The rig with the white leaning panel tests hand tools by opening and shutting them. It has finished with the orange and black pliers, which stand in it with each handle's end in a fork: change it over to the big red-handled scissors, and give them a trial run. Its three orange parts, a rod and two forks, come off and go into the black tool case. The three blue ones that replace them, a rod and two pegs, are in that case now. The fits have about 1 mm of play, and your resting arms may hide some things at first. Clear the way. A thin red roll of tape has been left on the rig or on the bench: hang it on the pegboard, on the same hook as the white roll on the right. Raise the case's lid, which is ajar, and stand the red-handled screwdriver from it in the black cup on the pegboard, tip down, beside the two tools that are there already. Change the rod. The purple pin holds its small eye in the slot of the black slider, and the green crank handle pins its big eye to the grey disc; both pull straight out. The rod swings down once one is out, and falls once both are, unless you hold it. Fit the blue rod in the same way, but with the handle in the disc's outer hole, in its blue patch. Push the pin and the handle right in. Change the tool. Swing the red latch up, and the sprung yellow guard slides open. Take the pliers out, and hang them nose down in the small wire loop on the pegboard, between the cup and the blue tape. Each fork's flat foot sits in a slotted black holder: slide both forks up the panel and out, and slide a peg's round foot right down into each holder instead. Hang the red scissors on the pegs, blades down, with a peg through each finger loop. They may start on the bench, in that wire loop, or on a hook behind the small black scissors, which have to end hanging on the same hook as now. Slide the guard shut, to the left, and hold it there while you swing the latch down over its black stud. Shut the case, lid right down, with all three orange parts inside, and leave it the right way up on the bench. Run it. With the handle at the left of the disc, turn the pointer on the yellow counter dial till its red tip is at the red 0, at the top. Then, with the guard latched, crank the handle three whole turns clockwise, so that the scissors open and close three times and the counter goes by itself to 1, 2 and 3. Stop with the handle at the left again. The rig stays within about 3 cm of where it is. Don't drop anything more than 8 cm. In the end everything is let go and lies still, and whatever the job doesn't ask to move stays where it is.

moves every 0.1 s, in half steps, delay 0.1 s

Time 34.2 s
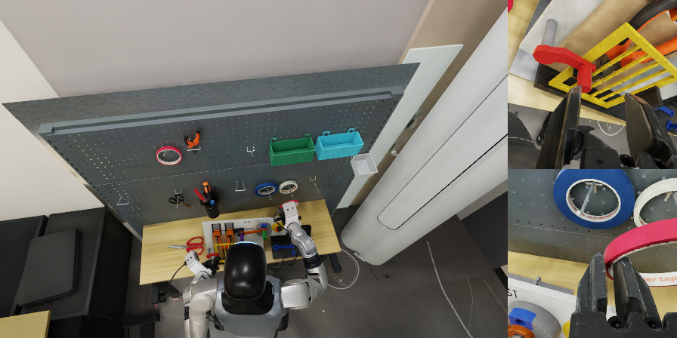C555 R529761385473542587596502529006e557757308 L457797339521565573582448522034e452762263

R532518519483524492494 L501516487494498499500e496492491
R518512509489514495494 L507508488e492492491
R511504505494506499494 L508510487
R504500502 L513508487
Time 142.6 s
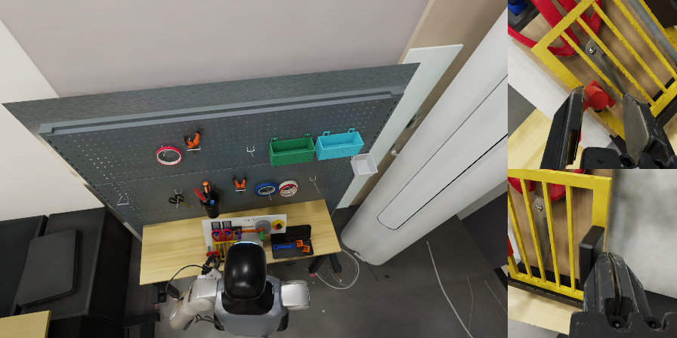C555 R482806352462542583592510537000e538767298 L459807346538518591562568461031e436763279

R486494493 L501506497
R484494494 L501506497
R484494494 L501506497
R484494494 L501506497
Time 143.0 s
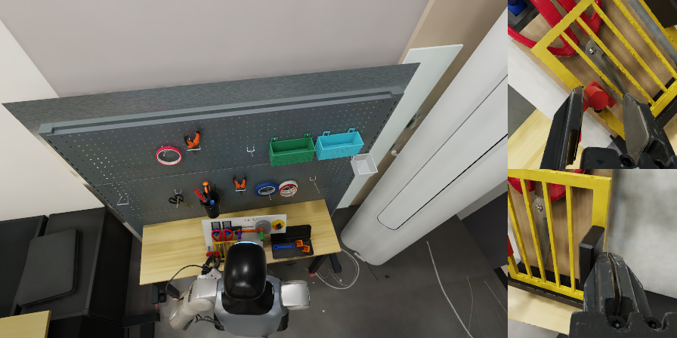C555 R482806352462542583592510537000e538767298 L459807346538518591562568461031e435763279

R484494494 L501506497
R484494494 L501506497
R486494493 L501504497
R486494493 L501504497
R484494494 L501504497
R484494494 L501504497
R497494495499496503500 L494498494
R507494496498494501500 L487490494
R532490490496496501500 L480478467494498492500
R554488488494498502500 L478468442492494481500
R568472483484510516500 L502448463482488447500
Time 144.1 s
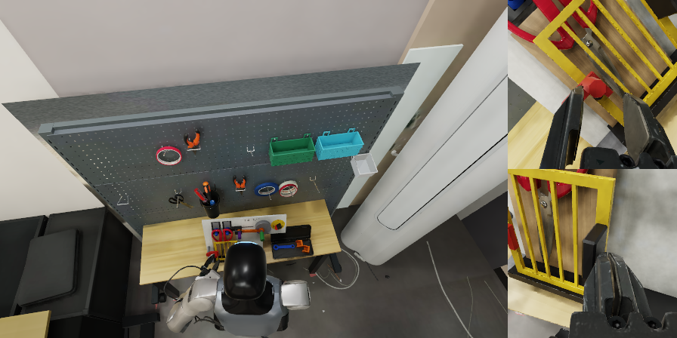C555 R483804350458542580590512542000e542766297 L457807341540523589561566456031e434761277

R575458486477520530500 L525426505476478417500
R574438503467538556500 L541428535468472401500
R577428521463550571500 L549446537461472396500
R576422531461558579500 L557460541457474396500
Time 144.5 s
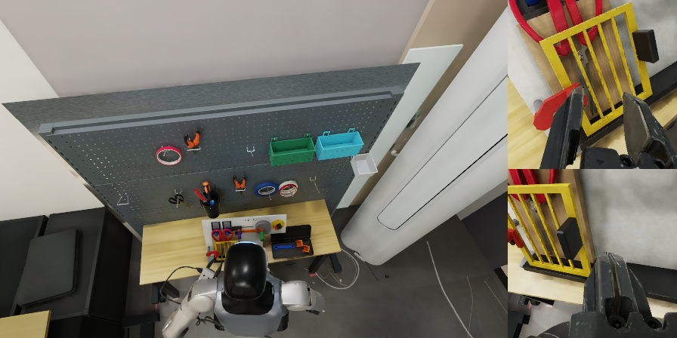C555 R494798346456545578588538528000e553763291 L463799339542522588585525453031e433758270

R579426531462558576500 L564466541455474397500
R569436531464552568500 L574464542452472400500
R563446530464546558500 L581464538449472402500
R554460526470538544500 L586458534447472403500
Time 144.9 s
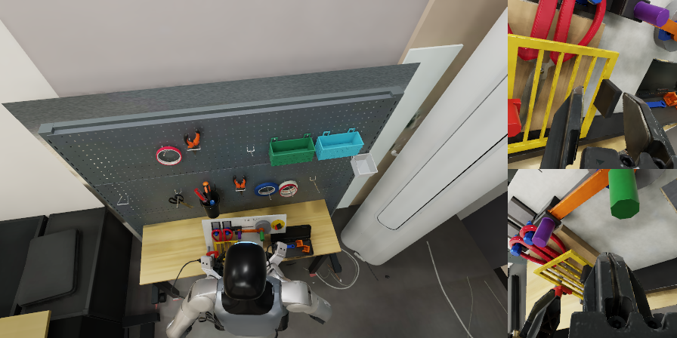C555 R503785350459544580564576491000e558760285 L474794345541523588587461470031e437761271

R546470522474532537500 L586454531445474404500
R538484518480522523500 L579452531446474409500
R531492513486516514500 L572454531447474410500
R524500508491510504500 L551462533452476421500
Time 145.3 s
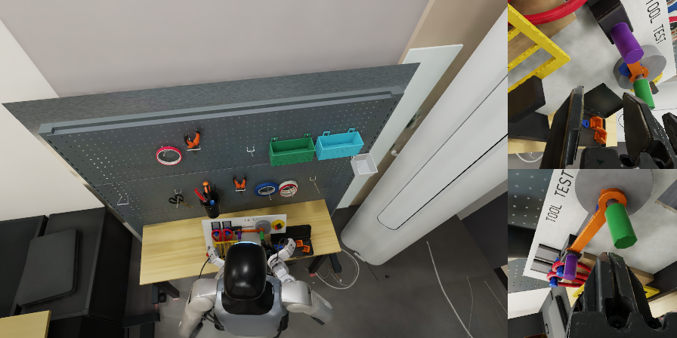C555 R508779353461545580543586472000e559759284 L488787352540529587555416502031e445766273

R518502505494508499500 L537472533457478428500
R516506502496504498500 L517484532465484444500
R516506502497504495500 L510488532469486451500
R516506502497504495500 L501496523478490467500
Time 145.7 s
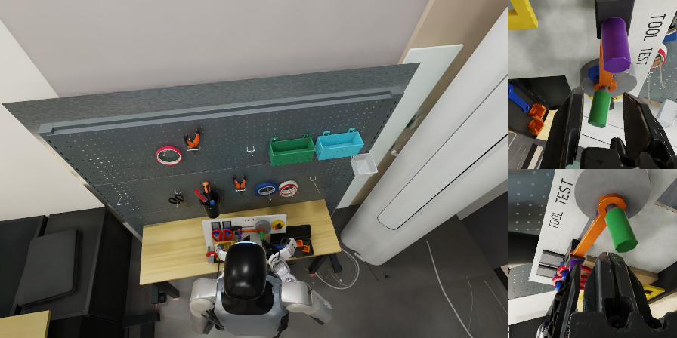C555 R509779353462546580539587469000e559759284 L495783357542533585517406528031e454770277

R514506503497504495500 L501498516483492475500
R514506503497504495500 L500498507491496487500
R514506503497502495500 L500494507496498491500
R517506503498502494500 L501494504
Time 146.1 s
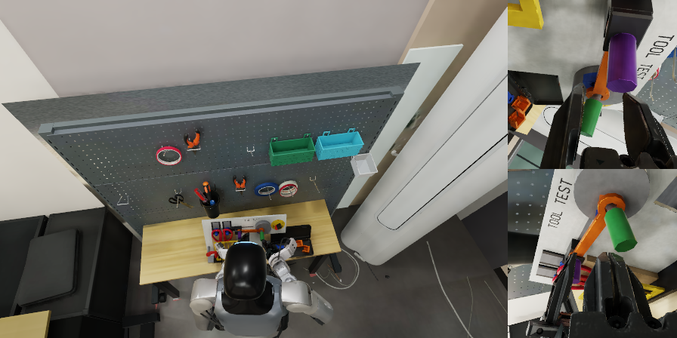C555 R509779353462546580539587469000e559759284 L495783360543535583504407537031e456771279

R516506502498502494500 L502494503
R514506503498504494500 L501492502
R516506502497504495500 L501492502
R516506502497504495500 L501490502
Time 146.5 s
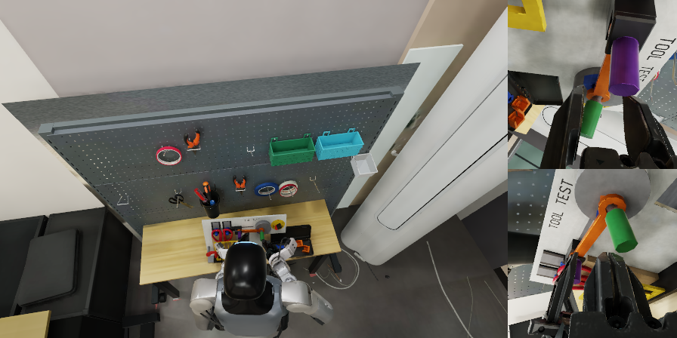C555 R509779353462546580539587469000e559759284 L494784360543535583503407538031e456771280

R516508502496502493500 L501490502
R516508502496502493500 L501490502
R516508502497502495500 L503490501
R516508502497502495500 L501490502
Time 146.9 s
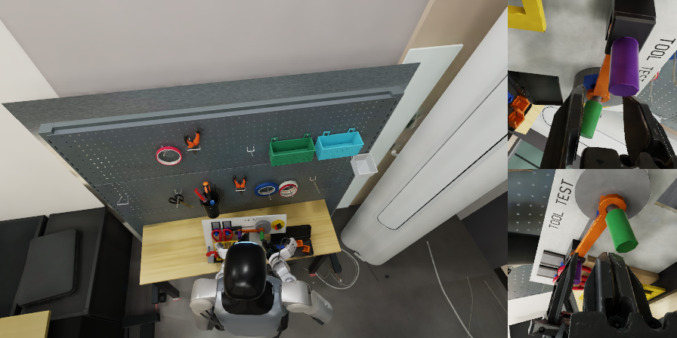C555 R509779353462546580539587469000e559759284 L494784360543535583503407538031e456771280

R516506502498504494500 L501492502
R516508502497504492500 L501492502
R516508502498504494500 L501492502
R514508500497502495500 L501492502
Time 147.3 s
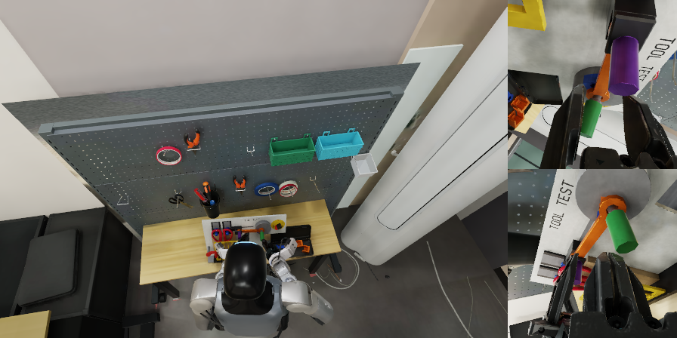C555 R509779354462546581539587469000e559759284 L494784360543535583503407538031e456771280

R513508501497502495500 L501492502
R513508501496502493500 L501492502
R513508501496502493500 L501494502
R513508501497502495500 L501496502
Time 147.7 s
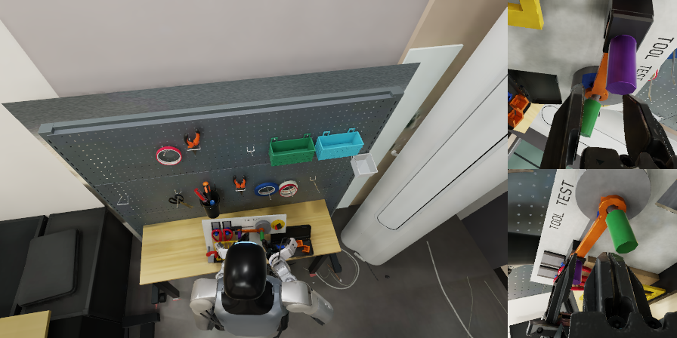C555 R509779354462546580539587469000e559759284 L494783360543535583502407538031e456771280

R513506501497502495500
R513506501497502495500
R513510506497504495540 L504498507
R513512508498504494540 L509500511
R515514512498504494531 L513504515
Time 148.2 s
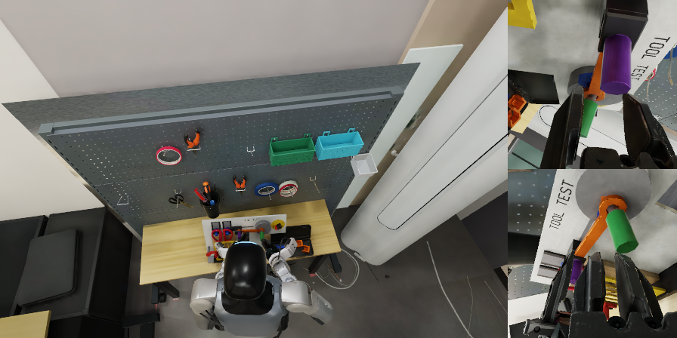C555 R509779354462546580539587469020e559760284 L495782361543534584502407537031e457771281

R515516512499504491511 L514512517
R514516514497504492500 L514514522
R512518518497506492500 L511518524
R510520522498504494500 L509518521
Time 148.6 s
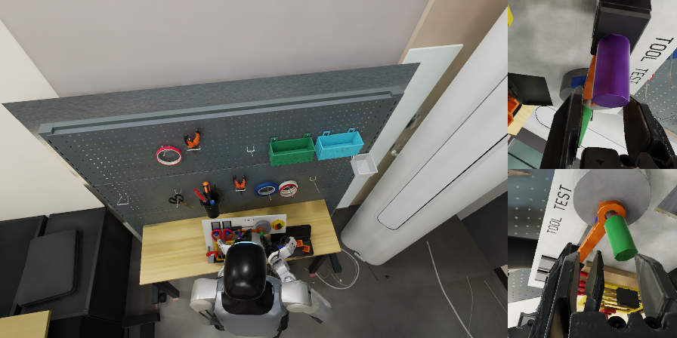C555 R509780356463545581539587469041e558760286 L498783365544534583500407537031e459772284

R505522526498504494500 L506516516
R503522534499504496500 L501512509
R500522536 L499508506
R503524527497502495500 L499504503
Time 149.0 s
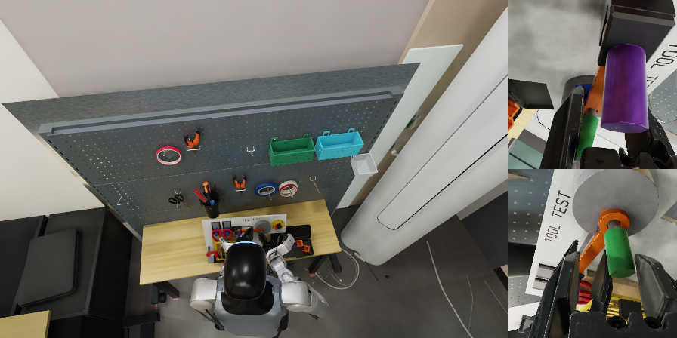C555 R507782360464544582539587470041e555762289 L499785367544534583501407538031e460772287

R506520520497502495500 Le512500497
R511516509497502495500e492504498 Le512500497
R512510507495504496500e492504496
R516506506497504495500 L497506499
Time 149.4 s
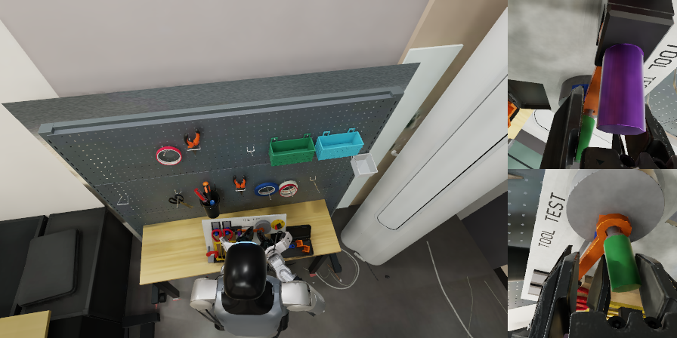C555 R505784362463545581539587470041e553763291 L499784367544534583500407537031e461772286

R519506507497504492500 L499506498
R518506505498504494500 L499506498
R518506505498504494500 L499506498
R518506505498504494500 L499504498
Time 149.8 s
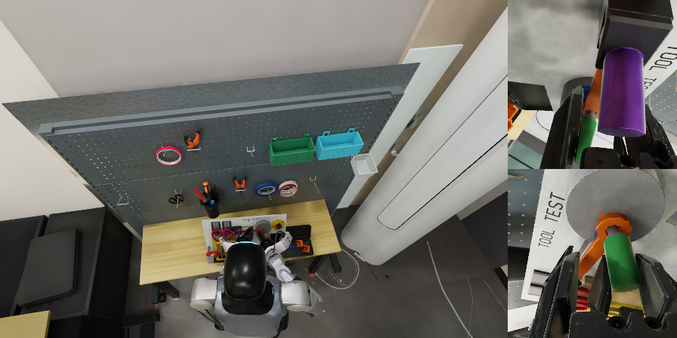C555 R505784363463545581539587470041e553764290 L499784367543534583501407537031e461772286

R518506505498504494500
R518506505498504494500
R518506505497504495500
R518506505497504495500
R514506503
R511506502
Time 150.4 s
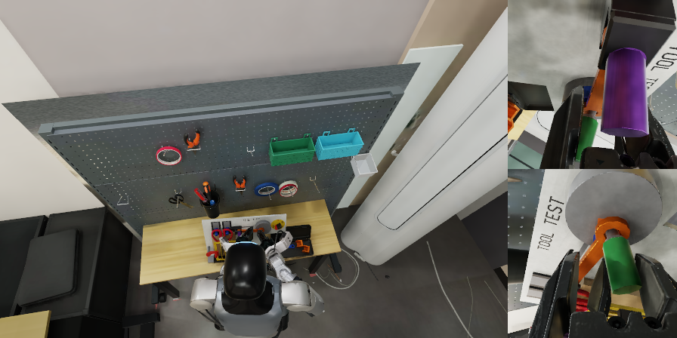C555 R506784363464545582540587469041e553764291 L499785367543534583501407538031e461772286

R511506502
R511506502
R511506502
R511504502
R511504502
R508504502
R508504502
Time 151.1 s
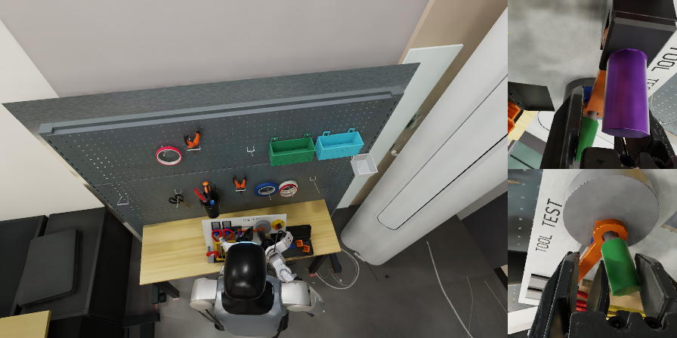C555 R507784363465546581540586469041e553763291 L499785367543535583502407538031e461772286

R507504503
R507504503
R506502501
R506502501
R506502501
R506502501
R506502501
R506502501
R506502501
hold
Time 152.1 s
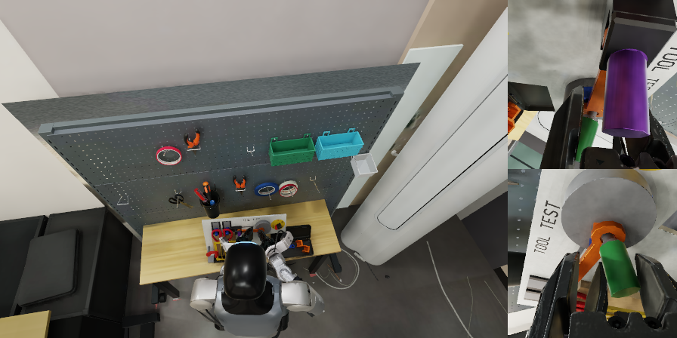C555 R507785363465547581540586468041e553763291 L499785367543535583502407538031e461772286

hold
hold
R502498499502500499466 L503502501499500498470
R500498500503500501466 L503504501498500497470
